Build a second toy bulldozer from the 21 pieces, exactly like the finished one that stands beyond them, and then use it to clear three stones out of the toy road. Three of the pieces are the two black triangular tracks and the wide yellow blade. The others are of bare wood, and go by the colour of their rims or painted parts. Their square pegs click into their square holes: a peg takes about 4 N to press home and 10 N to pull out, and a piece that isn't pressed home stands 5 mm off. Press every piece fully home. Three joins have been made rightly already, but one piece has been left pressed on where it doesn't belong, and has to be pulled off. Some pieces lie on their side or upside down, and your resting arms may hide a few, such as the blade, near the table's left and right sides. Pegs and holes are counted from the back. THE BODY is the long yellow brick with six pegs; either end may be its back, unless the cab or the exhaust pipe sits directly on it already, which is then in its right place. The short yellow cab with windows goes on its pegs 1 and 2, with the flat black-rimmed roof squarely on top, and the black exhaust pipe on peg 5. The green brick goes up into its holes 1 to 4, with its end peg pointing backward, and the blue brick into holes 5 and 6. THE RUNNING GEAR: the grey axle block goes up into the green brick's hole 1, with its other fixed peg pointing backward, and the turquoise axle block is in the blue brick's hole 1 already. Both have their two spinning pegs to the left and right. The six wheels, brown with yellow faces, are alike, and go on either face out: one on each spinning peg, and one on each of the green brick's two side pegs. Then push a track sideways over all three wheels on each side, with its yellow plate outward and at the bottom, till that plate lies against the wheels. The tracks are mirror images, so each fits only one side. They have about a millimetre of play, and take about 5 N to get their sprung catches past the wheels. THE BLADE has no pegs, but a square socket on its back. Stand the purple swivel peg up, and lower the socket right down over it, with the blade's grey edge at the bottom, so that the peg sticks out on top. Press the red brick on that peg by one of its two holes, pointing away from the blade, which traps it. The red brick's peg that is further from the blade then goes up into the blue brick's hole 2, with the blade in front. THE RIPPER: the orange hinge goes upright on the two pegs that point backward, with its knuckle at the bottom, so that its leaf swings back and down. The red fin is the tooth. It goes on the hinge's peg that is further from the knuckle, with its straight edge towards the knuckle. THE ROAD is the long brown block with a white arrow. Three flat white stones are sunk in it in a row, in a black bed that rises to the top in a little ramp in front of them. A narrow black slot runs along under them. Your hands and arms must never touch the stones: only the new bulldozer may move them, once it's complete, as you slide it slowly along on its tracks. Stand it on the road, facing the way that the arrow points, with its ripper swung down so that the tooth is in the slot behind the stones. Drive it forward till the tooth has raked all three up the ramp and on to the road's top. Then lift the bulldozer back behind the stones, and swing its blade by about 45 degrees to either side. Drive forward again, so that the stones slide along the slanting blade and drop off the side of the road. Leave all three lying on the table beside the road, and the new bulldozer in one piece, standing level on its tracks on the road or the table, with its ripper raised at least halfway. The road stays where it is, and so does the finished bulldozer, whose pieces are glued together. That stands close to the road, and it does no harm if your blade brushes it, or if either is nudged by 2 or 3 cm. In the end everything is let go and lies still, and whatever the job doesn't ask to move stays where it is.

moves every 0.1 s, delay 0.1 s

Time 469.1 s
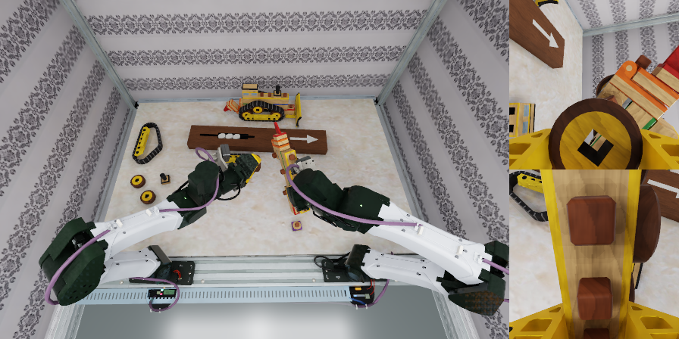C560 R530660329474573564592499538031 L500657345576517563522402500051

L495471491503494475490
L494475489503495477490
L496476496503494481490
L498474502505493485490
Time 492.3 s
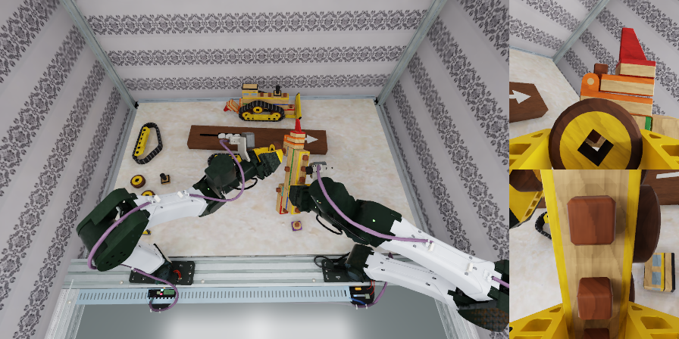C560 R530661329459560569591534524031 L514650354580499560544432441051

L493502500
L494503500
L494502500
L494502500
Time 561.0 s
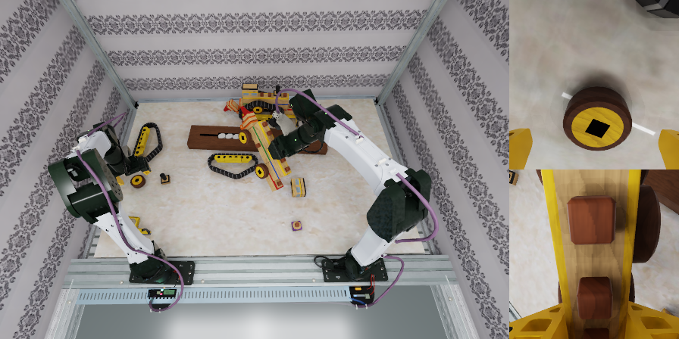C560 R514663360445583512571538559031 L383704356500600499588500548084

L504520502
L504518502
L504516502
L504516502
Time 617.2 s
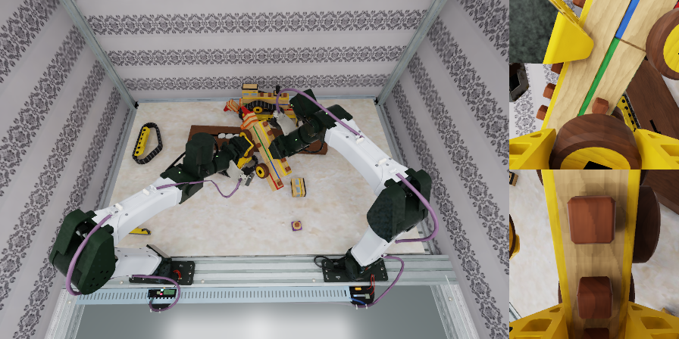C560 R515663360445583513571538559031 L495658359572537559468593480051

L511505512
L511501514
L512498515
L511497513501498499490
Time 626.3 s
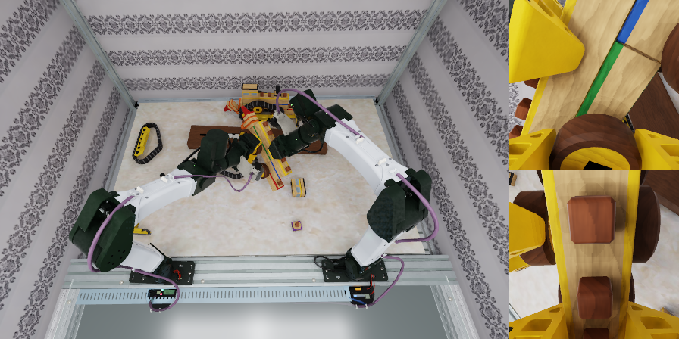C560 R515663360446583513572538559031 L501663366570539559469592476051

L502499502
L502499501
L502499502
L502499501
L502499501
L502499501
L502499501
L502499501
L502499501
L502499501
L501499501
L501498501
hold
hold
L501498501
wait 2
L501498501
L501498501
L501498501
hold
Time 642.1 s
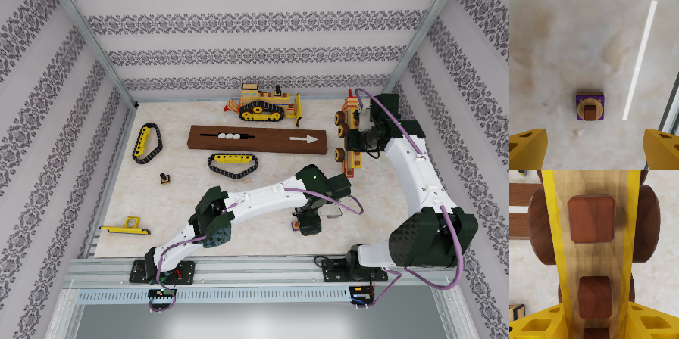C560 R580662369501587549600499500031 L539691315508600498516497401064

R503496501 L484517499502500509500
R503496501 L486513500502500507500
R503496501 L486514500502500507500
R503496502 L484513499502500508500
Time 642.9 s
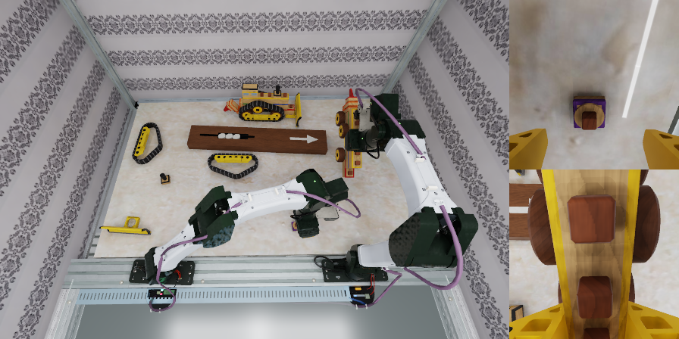C560 R580662369502587549600499499031 L539696315506600498516497401064

R501496502 L484504499502500508500
R501496502 L485504499502500507500
R501496502 L485505499502500508500
R501496501 L485505499502500508500
R501496502 L484505499502500508500
R501496502 L485504499502500508500
R501497501 L484505499502501508500
R501496501 L484505499502501508500
R501496501 L485504499502501507500
R501497501 L484505499502501508500
R501497501 L484505499502501508500
R501497501 L484505499502501508500
R501497501 L484504499501501508500
R501497501 L484505499501501508500
R501497501 L486504498501501507500
R500497501 L486504498501501507500
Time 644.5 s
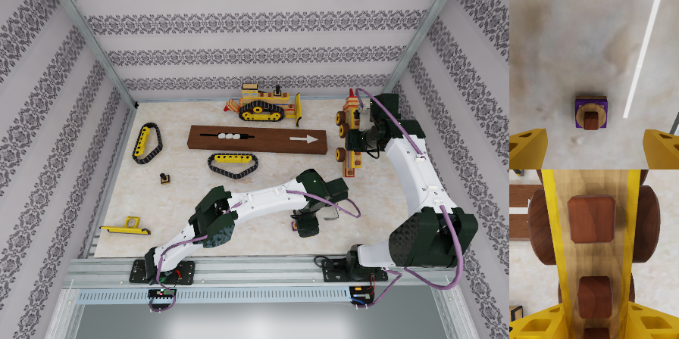C560 R581662369502587550600498499031 L538696315506600499517498401064

R500497501 L486504498501501507500
R500497501 L486504498501501507500
R500497501 L486504498501501507500
R500497501 L486504497501501507500
R500497501 L485517501501502508500
R500497501 L484529503502503509500
R500497501 L485529504502503509500
R500498501 L488530505502502508500
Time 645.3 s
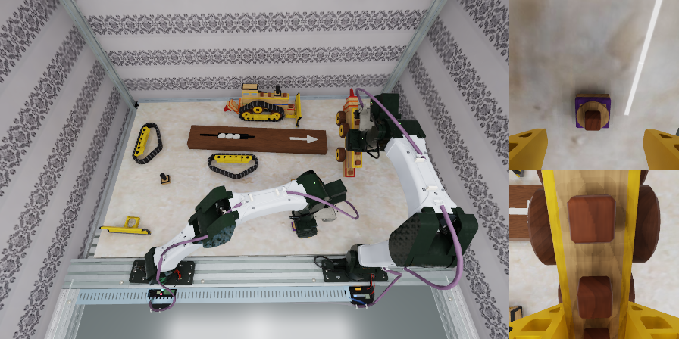C560 R581662369502587550600498499031 L537699315503600499517498401064

L490529505502502506500
L489526503502502506500
L488526503501502506500
L489523503501502506500
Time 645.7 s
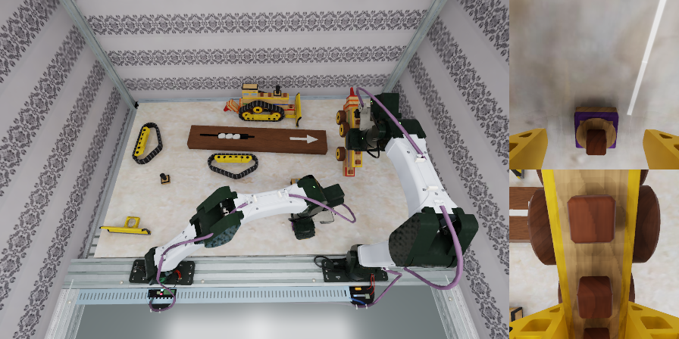C560 R581661369502586550600498499031 L536705315502600500516500401064

L489523503501502505500
L488522503501501506500
L488519503501501506500
L489514503501501506500
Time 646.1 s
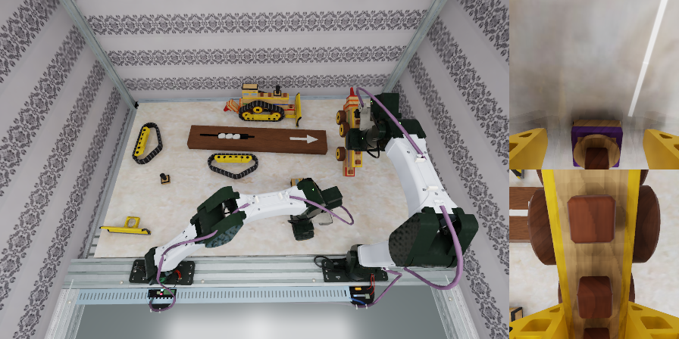C560 R581661369502586550600498499031 L537709316502600500516500401064

L490508499500501505500
L490503496499501505500
L490503496499501505500
L490503497499501505500
L491504498499501505500
L491503498499501505500
L491503498499501505500
L491503498499501505500
L491503498499501505500
L491503498499501505500
L491503498499501505500
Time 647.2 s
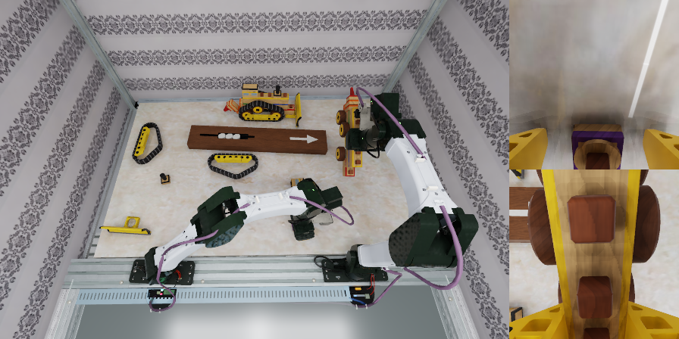C560 R581661369502586550600498499031 L537709316503600500516500401064

L491503498500501504500
L492503498500501504500
L494502499
L495502499
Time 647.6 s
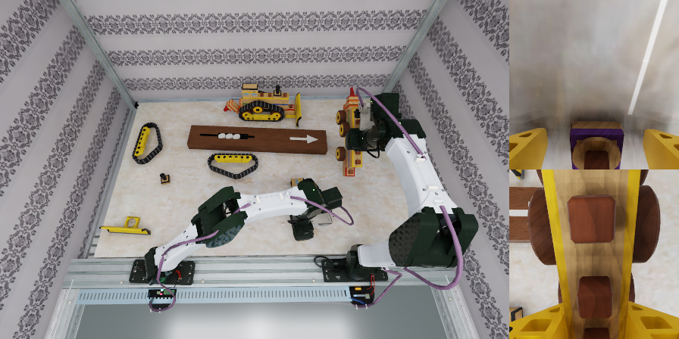C560 R581661369502586550600498499031 L536709315501600500516500401064

L496501499
L496501499
L497501499
L497501499
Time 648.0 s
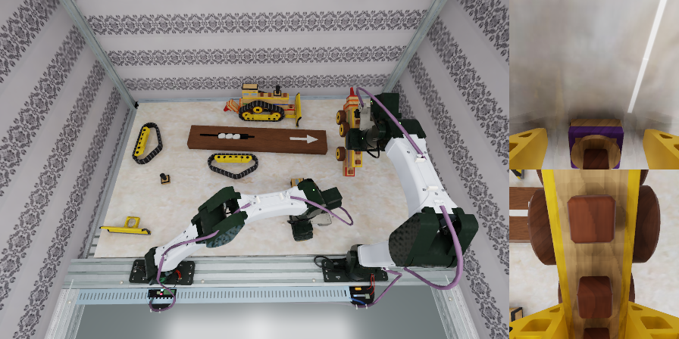C560 R581661369502586550600498499031 L536710315500600499516499401064

L497501499
L497501499
L497501499
L497501499
L497501499
L497501499
L497501499
L497501499
L498501499
L498501500
L498501500
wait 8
L499501500500500500460
L499501499500500500460
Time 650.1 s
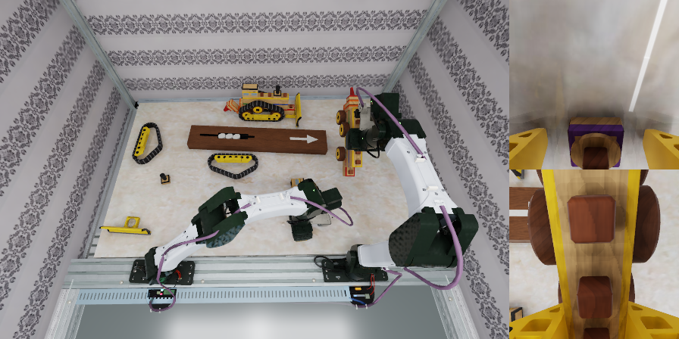C560 R581661369502586550600498499031 L535710315499600500515500401044

L499500499500500500460
L500500500500500500470
L500500500500500500470
L500500500500500500470
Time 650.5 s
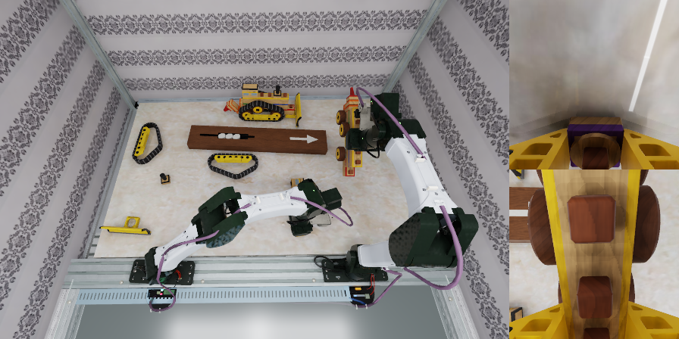C560 R581661369502586550600498499031 L535710315499600500515500401030

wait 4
L499492500
L499485500
L497470501500498500490
L496455503500497499490
L490455511500489497490
L479461518501482497490
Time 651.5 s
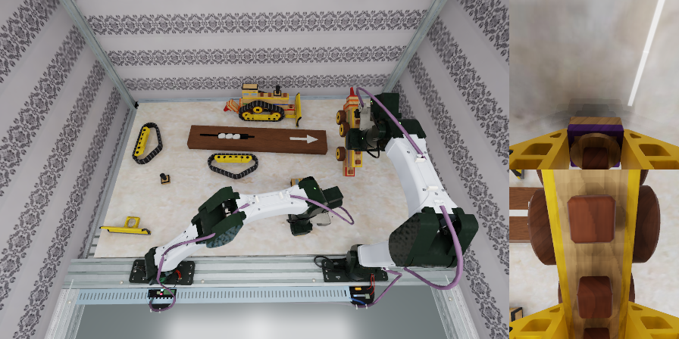C560 R581661369502586550600498499031 L534705315496600499516499401030

L469469521501476497490
L464472525501472496490
L466475525502470494490
L471478523503470492490
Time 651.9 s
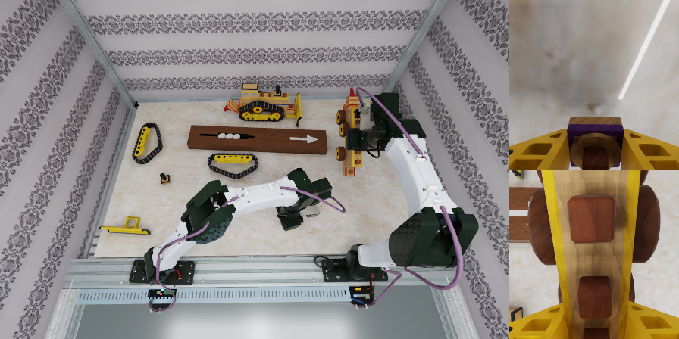C560 R581661369502586550600498499031 L520702319491599496536500407030

L475481521504471490490
L476483521505471490490
L476484520505470489490
L475486518506470489490
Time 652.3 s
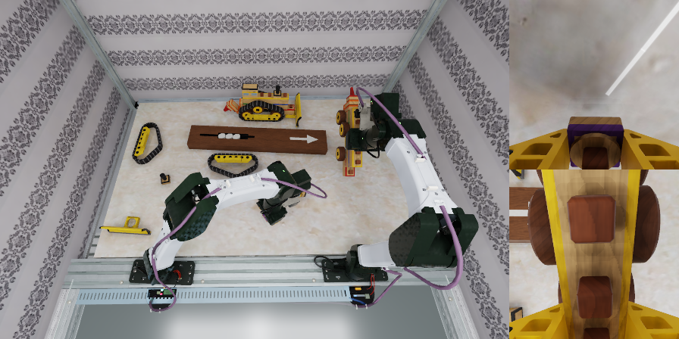C560 R581661369502586550600498499031 L508702322490599495556501417030

L475488516506471490490
L479489514506473490490
L489489514506478490490
L497495512505483490490
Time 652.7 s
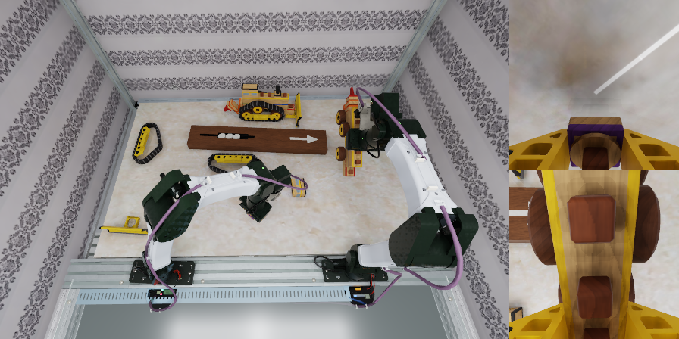C560 R581661369502586550600498499031 L496702323491599494574503433030

L502499512505487490490
L503501511505489490490
L504499511505490490490
L508496512506492490490
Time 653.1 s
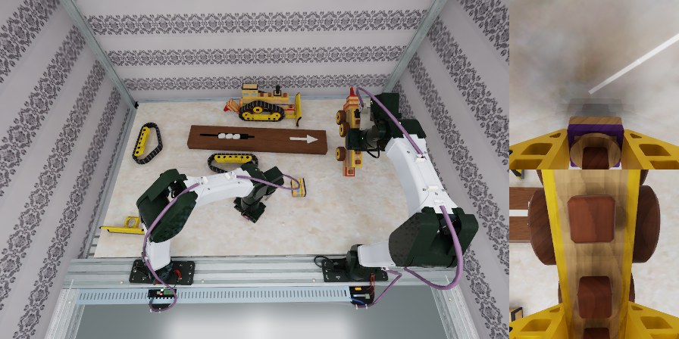C560 R581661369502586550600498499031 L491707323491599494581504441031

L511494512506493489490
L512494512505494490490
L511495511505495490490
L511495511504495491490
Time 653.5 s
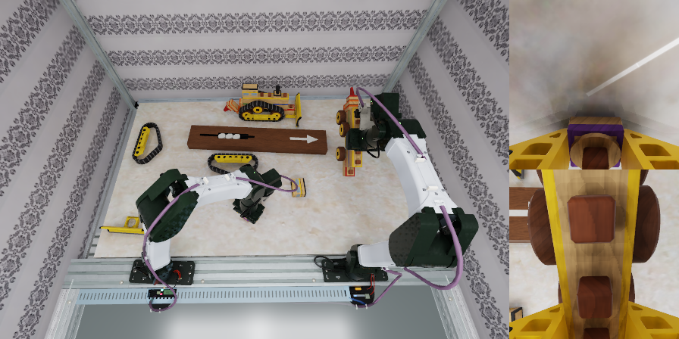C560 R581661369502586550600498499031 L491709323492600495582503443031

L510495510504495492490
L509495510504495492490
L509495510504495492490
L509495510503495492490
L509494510503495492490
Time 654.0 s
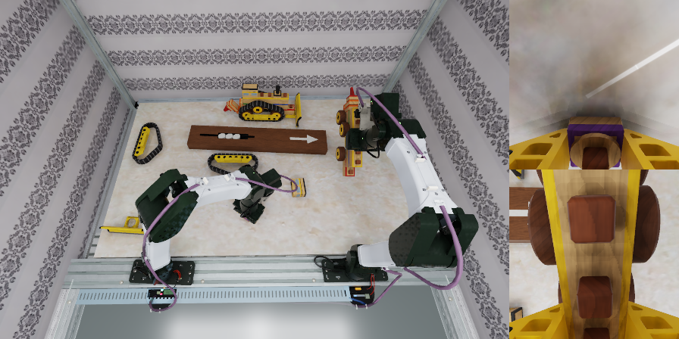C560 R581661369502586550600498499031 L492709324493600495582503443031

L508494509503495493490
L508494509503495493490
L509495510503495492490
L509494510503495492490
L509494510503495492490
L509494510503495492490
L509495510503495492490
L509494510503495492490
L509494509503495492490
L508495509503495493490
L508494509503495493490
L508494509503495493490
L509494510503495492490
L509495510503495492490
L509495510504495492490
L509495510503495492490
L508495509503495493490
L508494509503495493490
L508494509503495493490
L509494510503495492490
L509494510503495492490
L509494510503495492490
L509494510503495492490
L509495510503495492490
L509494510503495492490
L508494509503496493490
L508494509504497494490
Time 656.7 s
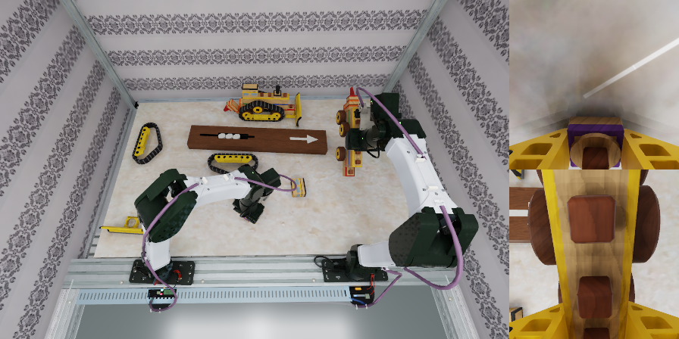C560 R581661369502586550600498499031 L492709324494600494583502444031

L508494509504497494490
L508494509504497494490
L508494509504497494490
L508494509504497494490
L508494509504497494490
L508494509504497494490
L508494509504497494490
L508494508503497494490
L506494506502498496490
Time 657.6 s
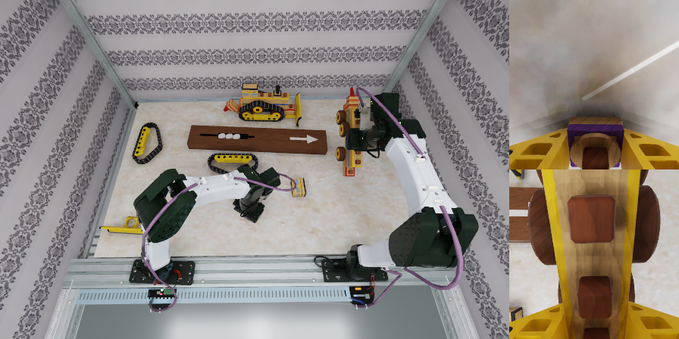C560 R581661369502586550600498499031 L493709326498600497584500445031

L503495502
L501495499
L500495498
L499495498
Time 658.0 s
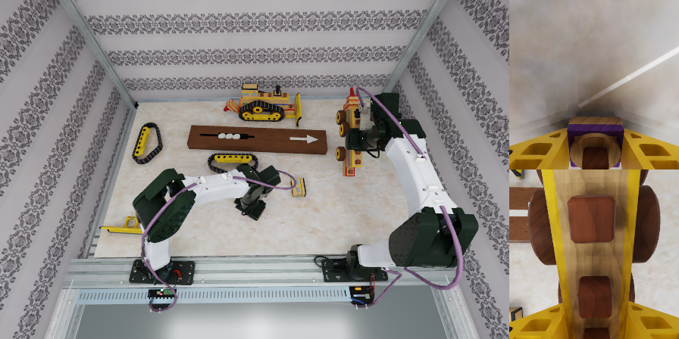C560 R581661369502586550600498499031 L494709327500600499584499446031

L500495498
L499495498
L499496498
L499495498
L499495498
L499496498
L499495498
L499495498
L499495498
L499495498
L499495498
L499496498
L499497498
L499498498
L498499498
L498499498499500501516
L499499498499500501516
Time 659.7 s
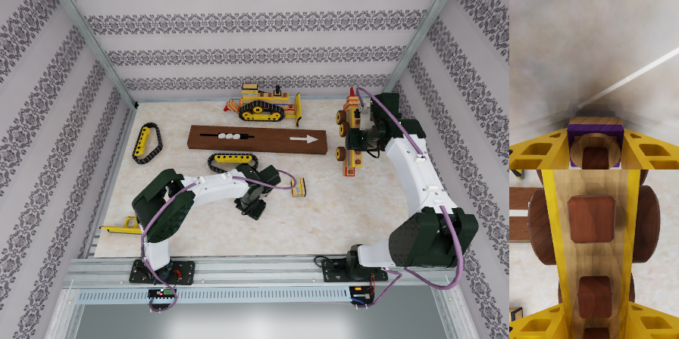C560 R581661369502586550600498498031 L494709327501600499584499446031

L499499498499500501514
L498499498
L498499498
L498499498
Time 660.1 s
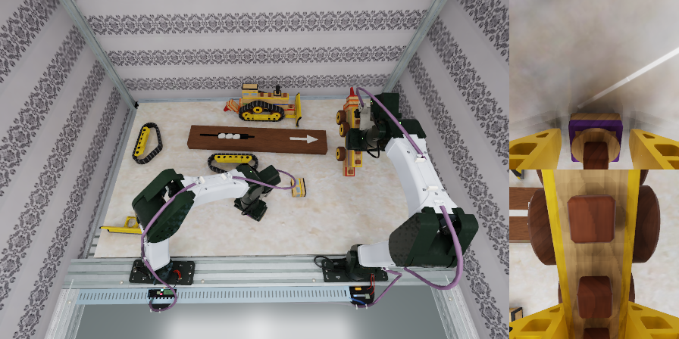C560 R581661369502586550600498498031 L494709327500600499584499446045

L498499498
L499499498
L498491498
L498484498
L497468500
L497455503
L485459511500498500500
L471471517499497501500
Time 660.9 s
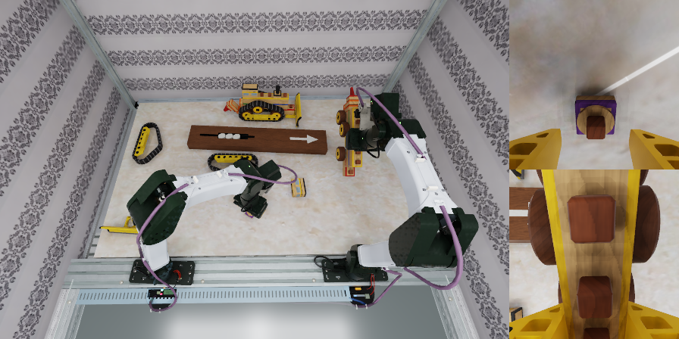C560 R581661369502586550600498498031 L494698329503600501585498448045

L461484519497497503500
L459492519497499504500
L460495516497500503500
L461496515497501503500
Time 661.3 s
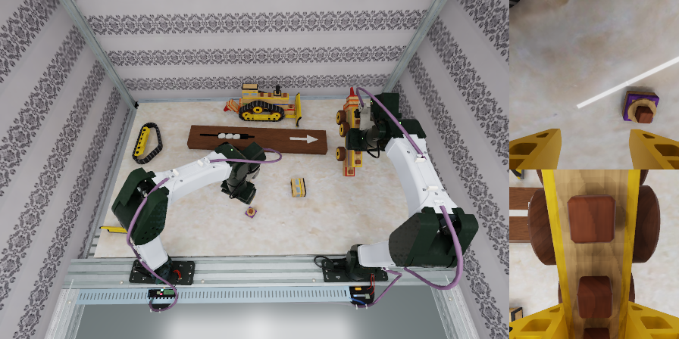C560 R581661369502586550600498498031 L482693337502600501589499455045

L458497512497501502500
L456499510497501503500
L456500507497501503500
L456499506497501502500
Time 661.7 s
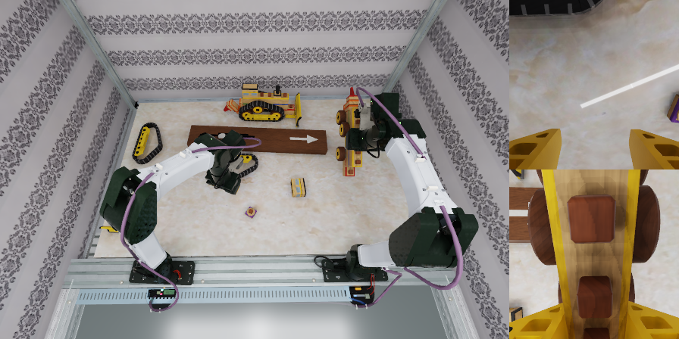C560 R581661369502586550600498498031 L469692344502600501592499461045

L456499504497501502500
L455500503497500502500
L455500500496501501530
L455500498496501501530
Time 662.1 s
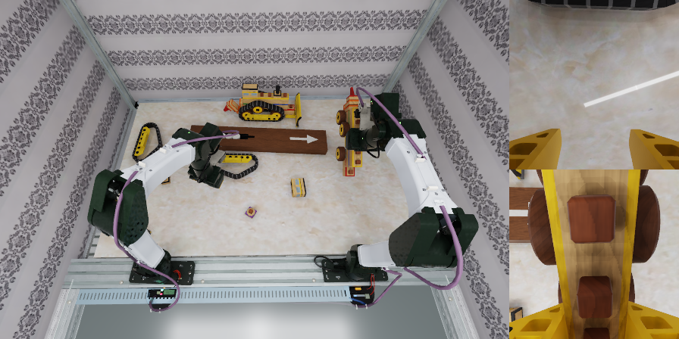C560 R581661369502586550600498498031 L456691347501600502594500466052

L456500496496501501515
L458500492496501501500
L458500490496501501500
L458501488496501500500
